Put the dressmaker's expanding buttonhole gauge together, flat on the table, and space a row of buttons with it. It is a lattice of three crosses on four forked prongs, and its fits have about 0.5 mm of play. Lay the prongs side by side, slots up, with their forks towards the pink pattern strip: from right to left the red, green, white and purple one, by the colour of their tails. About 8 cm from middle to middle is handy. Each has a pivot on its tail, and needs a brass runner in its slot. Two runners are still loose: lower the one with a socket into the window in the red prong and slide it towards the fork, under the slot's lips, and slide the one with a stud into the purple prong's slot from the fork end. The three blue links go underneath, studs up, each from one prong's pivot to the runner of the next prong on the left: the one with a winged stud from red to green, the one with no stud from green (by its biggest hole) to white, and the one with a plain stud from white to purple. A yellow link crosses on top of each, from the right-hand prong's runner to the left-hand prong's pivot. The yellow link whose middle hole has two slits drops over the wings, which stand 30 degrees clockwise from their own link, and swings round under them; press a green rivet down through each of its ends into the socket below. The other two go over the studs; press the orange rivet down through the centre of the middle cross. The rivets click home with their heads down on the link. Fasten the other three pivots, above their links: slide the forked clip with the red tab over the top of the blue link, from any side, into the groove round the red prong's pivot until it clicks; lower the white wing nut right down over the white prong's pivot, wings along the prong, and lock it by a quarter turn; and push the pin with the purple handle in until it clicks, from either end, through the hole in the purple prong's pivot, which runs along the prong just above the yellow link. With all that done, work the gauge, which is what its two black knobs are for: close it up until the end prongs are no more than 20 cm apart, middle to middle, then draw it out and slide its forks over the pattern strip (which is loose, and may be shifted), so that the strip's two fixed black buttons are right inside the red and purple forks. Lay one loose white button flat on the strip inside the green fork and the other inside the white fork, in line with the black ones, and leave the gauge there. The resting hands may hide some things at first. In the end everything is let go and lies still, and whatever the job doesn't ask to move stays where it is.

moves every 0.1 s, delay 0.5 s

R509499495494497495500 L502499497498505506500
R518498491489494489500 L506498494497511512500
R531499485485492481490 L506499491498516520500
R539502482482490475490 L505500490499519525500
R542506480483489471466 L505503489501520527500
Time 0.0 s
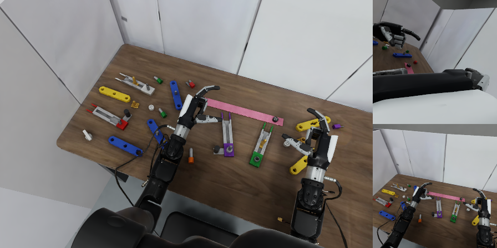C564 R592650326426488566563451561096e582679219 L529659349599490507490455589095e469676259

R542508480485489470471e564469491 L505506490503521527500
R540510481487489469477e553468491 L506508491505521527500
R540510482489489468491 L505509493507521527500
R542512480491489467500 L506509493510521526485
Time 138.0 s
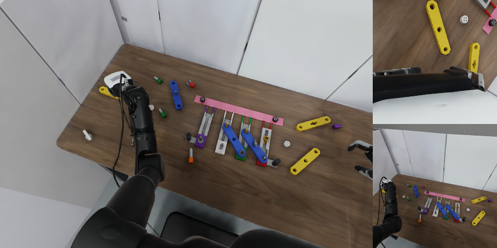C564 R636661302471593523474469591047e653590219 L442681373500600503459497591028e474662292

hold
L506503495500505500500
L511506490500508500500
L508506490500506500500
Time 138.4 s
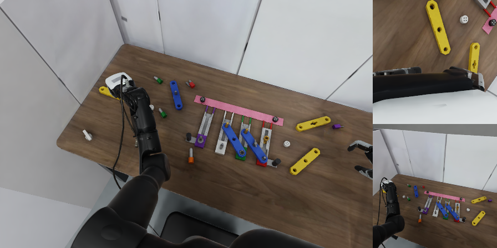C564 R636661302471593523474469591047e653590219 L443683373502600503459498591028e477662292

L505510491499504500500e510506490
L505510493500504501500e512504492
L505511495
L502511497
L499509497
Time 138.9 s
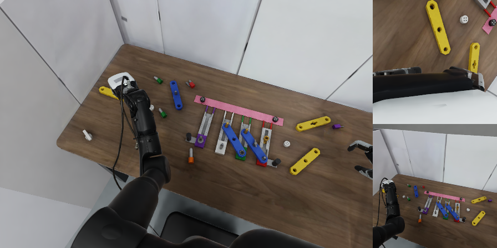C564 R636661302471593523474469591047e653590219 L446683372502600504465497594028e478663290

L499509498
L500509498
L500509498
L500508498
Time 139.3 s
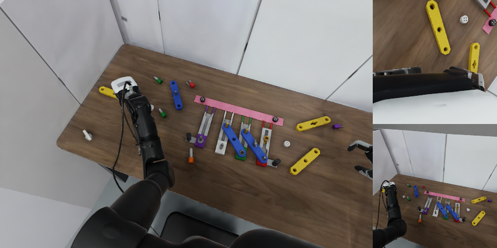C564 R636661302471593523474469591047e653590219 L448686370502600504470496595028e480665287

L499506498e505499500
L500504498e505499501
L501503499
L501501500499500499475
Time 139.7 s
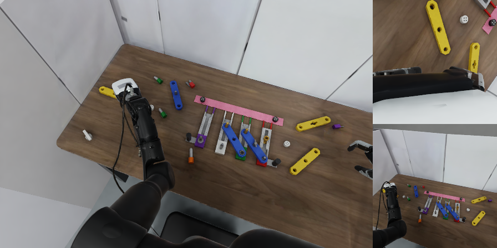C564 R636661302471593523474469591047e653590219 L447688370501600504470497595028e481666286

L500501500499500500475
L500500500500500500495
L500500500500500500495
L500500500500500500495
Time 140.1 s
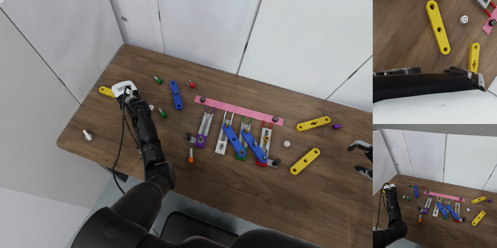C564 R636661302471593523474469591047e653590219 L447690369502600504469497595028e481666285

hold
hold
hold
hold
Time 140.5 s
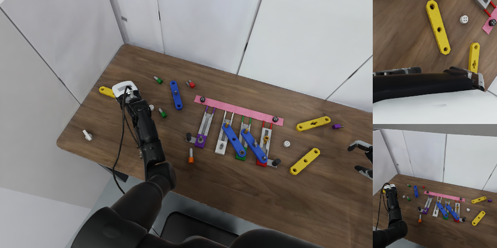C564 R636661302471593523474469591047e653590219 L447691369502600503469498595010e482666285

L500484500
L501467501500501500495
L523466505502514501495
L545472508503527501495
L555486505501532501495
L554496502500532501495
L553501501500531501495
L554502501500531501495
L555500503500532501495e472500503
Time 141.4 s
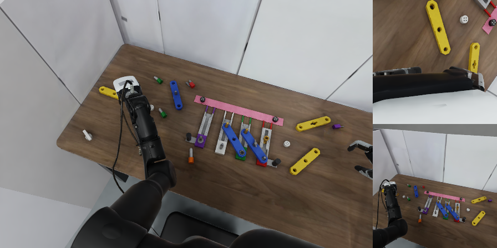C564 R636661302471593523474469591047e653590219 L453682370503600503481498598010e482665287

L555499504500533501495e466496509
L548501504500532503495
L546501505501531503495
L552499506501532501495
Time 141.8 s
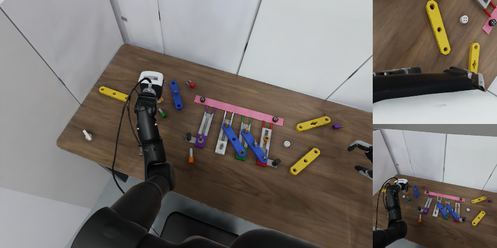C564 R636661302471593523474469591047e653590219 L476679370504600502526497596010e480666286

L552497508501532502495
L547500509501531504495
L546501509502532504495
L531507510502523504495
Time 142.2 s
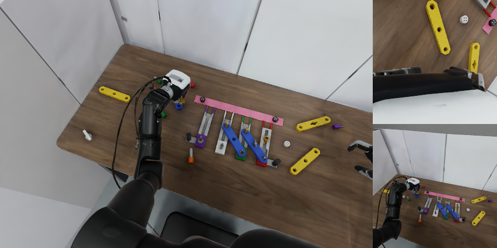C564 R636661302471593523474469591047e653590219 L499680370505600499566497575010e471664289

L517514511502515505495
L502514510502507505495
L497508507501502503495e499481512
L497503504e497487507
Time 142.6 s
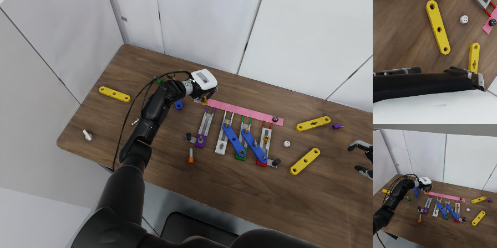C564 R636661302471593523474469591047e653590219 L523680369508600497592494539010e462652302

L497503504
L497501504
L499499503
L500498503
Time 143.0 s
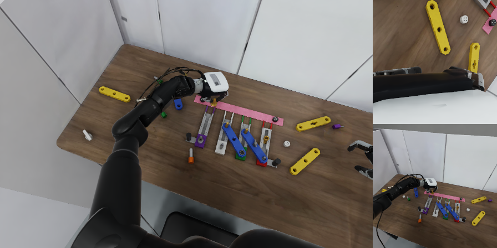C564 R636661302471593523474469591047e653590219 L531685370504600497598496521010e460638313

L500498503
L500499502
hold
hold
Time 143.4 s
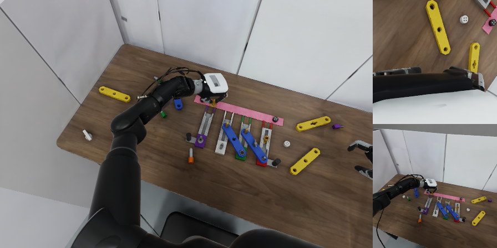C564 R636661302471593523474469591047e653590219 L530687370503600497598497520010e460635315

hold
L498501502501499500495
L497502503
L497504500
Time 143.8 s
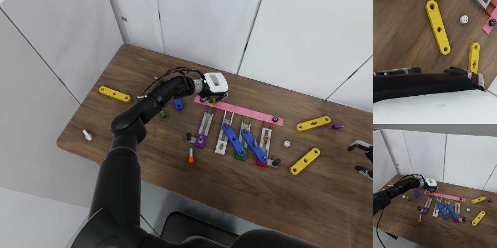C564 R636661302471593523474469591047e653590219 L530687371504600498598497520010e460635315

L498506496e495493502
L497506490e488493501
L492506485
L494502484
L494502482
L493504481
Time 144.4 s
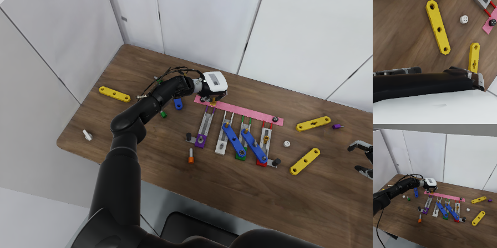C564 R636661302471593523474469591047e653590219 L530687372505600498597495522010e459635315

L494503482e485497497
L495503488e489494500
L494504490
L495503491
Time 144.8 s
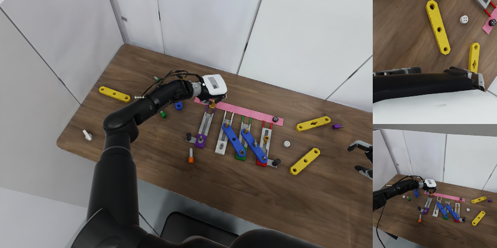C564 R636661302471593523474469591047e653590219 L529686368505600500598495521010e455633315

L497503490
L497504491
L497507490
L497506493
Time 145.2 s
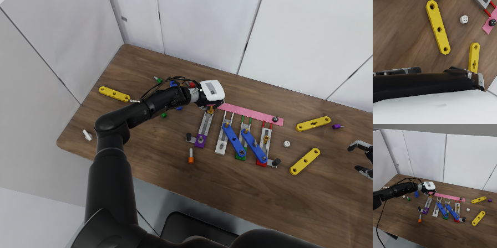C564 R636661302471593523474469591047e653590219 L527688363505600499597496522010e450633313

L498505494
L498505494e497497501
L498505495e498497501
L497505496
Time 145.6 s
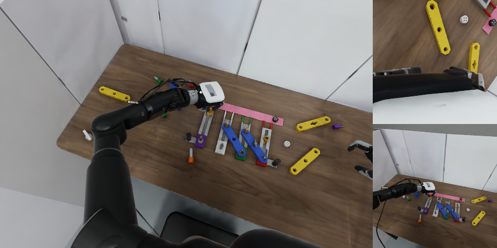C564 R636661302471593523474469591047e653590219 L527687361505600500598495521010e448633313

L498504496
L498504496
L498505496
L498504497
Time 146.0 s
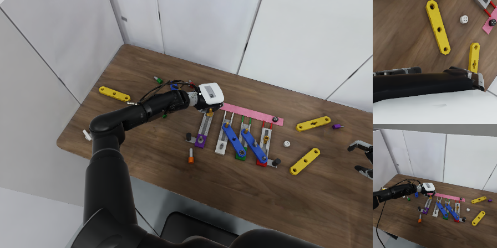C564 R636661302471593523474469591047e653590219 L526687360506600500597495522010e447633312

L498504497
L499504497
L499504498
L499503498
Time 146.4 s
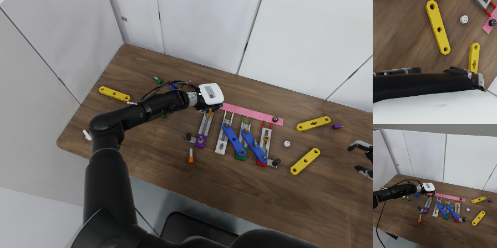C564 R636661302471593523474469591047e653590219 L526687359505600500598495522010e446632312

L499503498
L499502498
L499502499
L499502499
L499502499
L499502499
L499502500
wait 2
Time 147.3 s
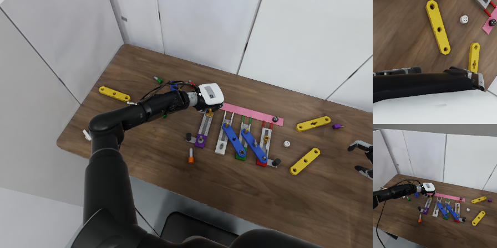C564 R636661302471593523474469591047e653590219 L526687359505600500597495522010e446632312

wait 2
L499500498499499501495
L499499496
L499498495500498501495
L500498495
L501497494500498500495
L501496495
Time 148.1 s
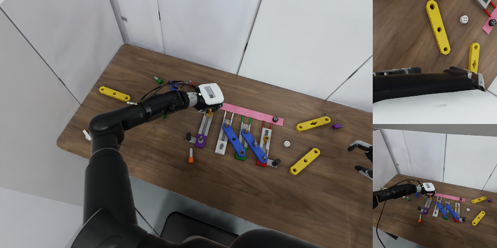C564 R636661302471593523474469591047e653590219 L526688359505600500597495522010e446632312

L502496496500499499522
L502496499500500499522
L502496501500500499512
L505491504502500498505
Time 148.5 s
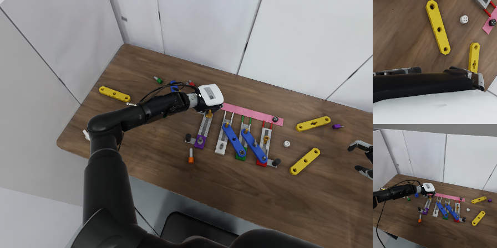C564 R636661302471593523474469591047e653590219 L525688358504600500597496525010e445633312

L505491504
L505491504
L505487504
L505483504
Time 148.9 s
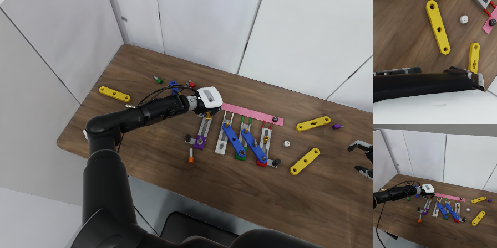C564 R636661302471593523474469591047e653590219 L524689356502600498597498526017e444633311

L505481504
L503481505
L506484510502500498495
L509489514502500498495
L511491516501500498491
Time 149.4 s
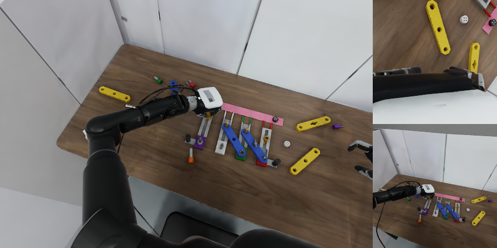C564 R636661302471593523474469591047e653590219 L524689355502600498597499526018e444633311

L513491515501500498492
L514491515502500498487
L513491515502501498491
L510497511
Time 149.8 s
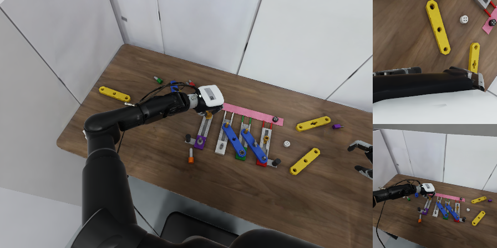C564 R636661302471593523474469591047e653590219 L525685356502600498597499526018e444631312

L507502507
L505506503
L504507502
L504507502
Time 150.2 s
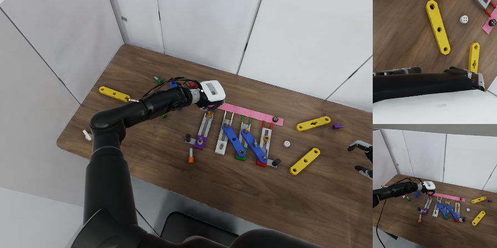C564 R636661302471593523474469591047e653590219 L527685361502600498596499526000e448631314

L503510501
L500507496
L497505490
L495505487
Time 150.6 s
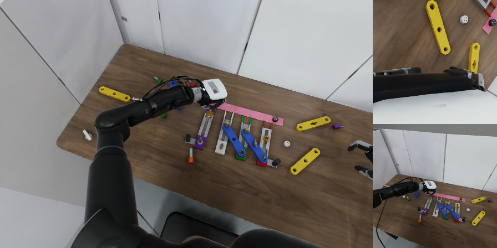C564 R636661302471593523474469591047e653590219 L529686363503600499597497526000e451631315

L494505485
L494505486
L494506486
L495506489
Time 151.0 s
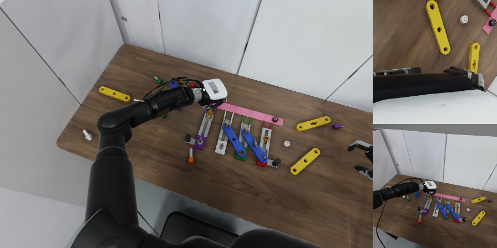C564 R636661302471593523474469591047e653590219 L530687364505600500596495526000e451632314

L495506490
L495506490
L494507489
L495507491
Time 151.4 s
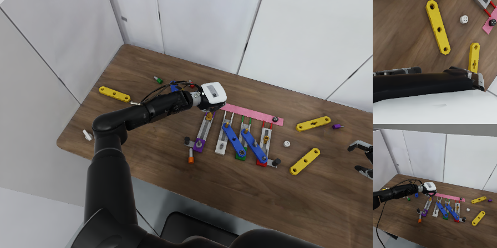C564 R636661302471593523474469591047e653590219 L529687360506600500596494526000e448633313

L496507492
L496507493
L496506494
L496506495
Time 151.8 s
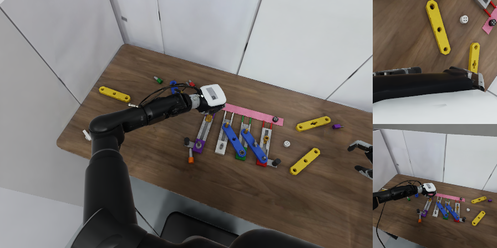C564 R636661302471593523474469591047e653590219 L528687357506600501596494526000e446633312

L496506496
L497507496
L497507496
L497506497
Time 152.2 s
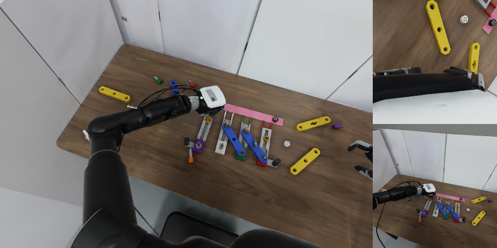C564 R636661302471593523474469591047e653590219 L527687356506600501596494525000e445634311

L497506497
L497506497
L497506497
L497506497
L497506497
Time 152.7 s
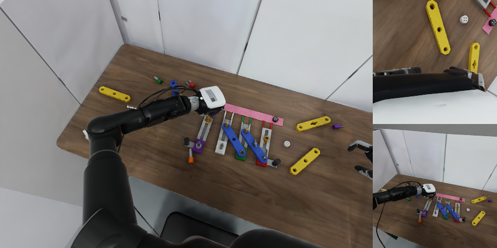C564 R636661302471593523474469591047e653590219 L527687355506600501596494526000e445634311

L497506497
L497506497
L497506497
L499505499
L500505502
L501505503
L501504505
L503502505
L504499504
L507493505
L507491506502500497500
L506490506502500497500
L506490505502500498500
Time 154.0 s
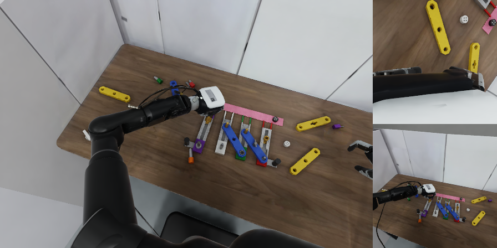C564 R636661302471593523474469591047e653590219 L526690356503600499597497526000e446634311

L506490505502500498500
L505492504
L503495503
L503496502
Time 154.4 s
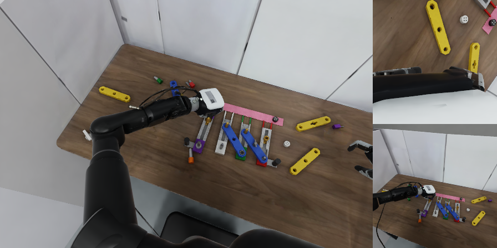C564 R636661302471593523474469591047e653590219 L526691356502600498597499526000e446634311

L502497501
hold
hold
hold
hold
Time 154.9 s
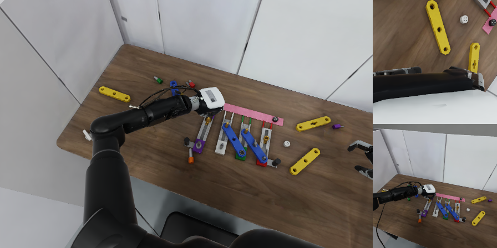C564 R636661302471593523474469591047e653590219 L527690357503600499597498526000e447634311

L498500500500507500500
L496500500500515500500
L495500501501519500500
L494501502501518501500
L493501502500518501500
L494500502500518501500e529443531
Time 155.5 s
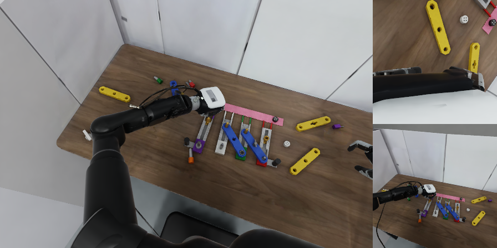C564 R636661302471593523474469591047e653590219 L527690357503600499597497526000e447634312

L492499502501511503500
L489498501503506504500
L491498497502502503500e503476508
L494499494e500481505
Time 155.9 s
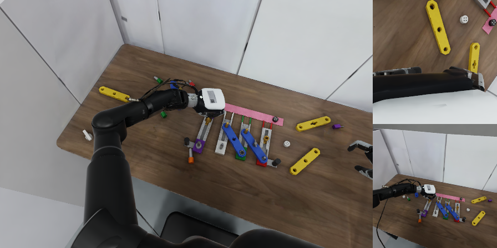C564 R636661302471593523474469591047e653590219 L527689355505600498600495502000e449631314

L493501493
L494500493
L494501493
L494502494
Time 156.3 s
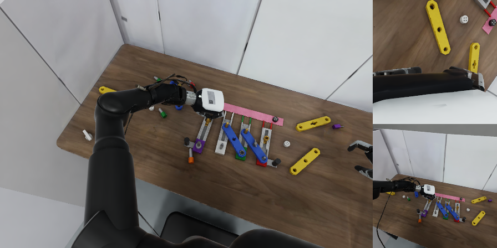C564 R636661302471593523474469591047e653590219 L526690353505600497599495486000e454618321

L493504494e499493501
L493503494e500492502
L493503492
L496500496
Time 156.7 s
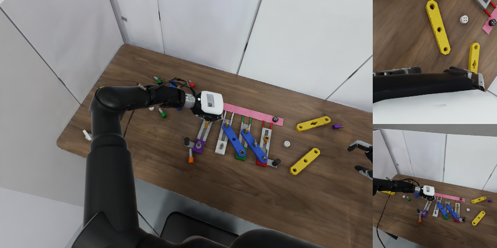C564 R636661302471593523474469591047e653590219 L525689350504600497599496485000e453614322

L498499499
L497500501
L498500501
L498500501
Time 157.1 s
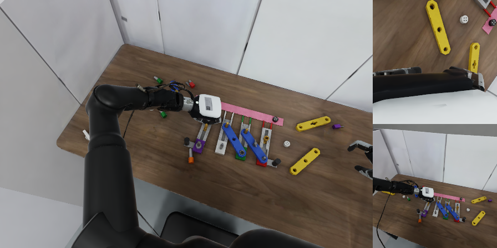C564 R636661302471593523474469591047e653590219 L523691347503600497599496485000e452612322

L498500501
hold
hold
hold
hold
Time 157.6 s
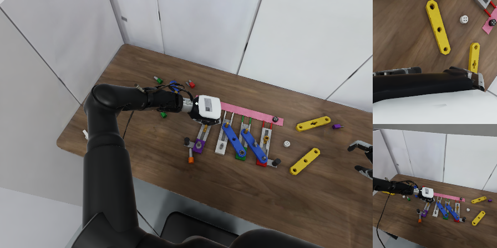C564 R636661302471593523474469591047e653590219 L523690347503600497599496485000e451612322

L501498500500506500528
L502497501500513500528
L503495503500516500540
L506495502500515500535
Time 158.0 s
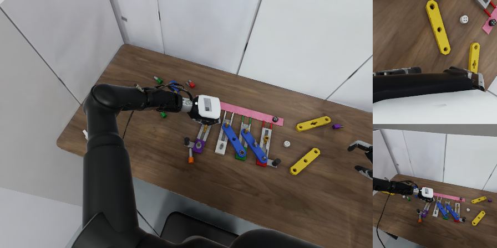C564 R636661302471593523474469591047e653590219 L523690347503600497599496485000e452611322

L505497502501509501522
L502499502502505503509
L502502501501502501505
L501506500
L501505499
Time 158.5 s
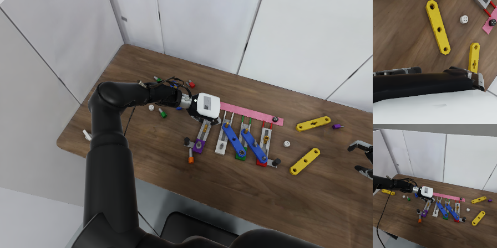C564 R636661302471593523474469591047e653590219 L523689347504600496596495471037e455610323

L501506497e512499502
L499509496e513500502
L498510497
L502505500
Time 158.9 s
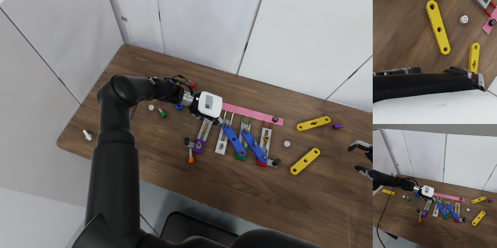C564 R636661302471593523474469591047e653590219 L523688348503600498594496466048e462607325

L504502502
L503501501500500500467
L502501499499500500467
L501501498499501500484
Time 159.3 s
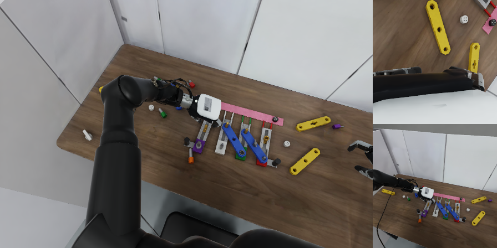C564 R636661302471593523474469591047e653590219 L523691347503600496594496466049e464607325

L501501499500501500490
L501501500500500500490
L501500499500500500490
hold
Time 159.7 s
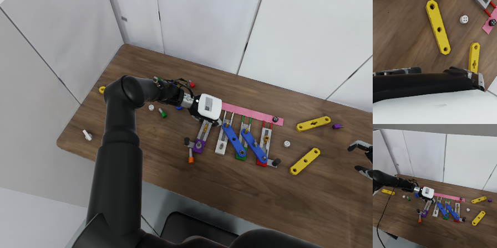C564 R636661302471593523474469591047e653590219 L523692348502600498594497465038e466608325

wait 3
L499499500
L498498501
L497500504500498500490
L497502506500497501490
L498501508500496500490
L497500510500496500490
L498499509500496500490e505500501
L499500509500496500490e506499501
L498500507
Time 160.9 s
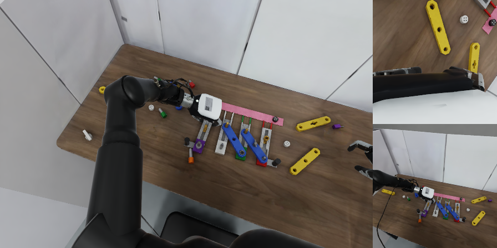C564 R636661302471593523474469591047e653590219 L523692348502600498594497465036e466608325

L499499507
L499500505
L498500503
L498500502
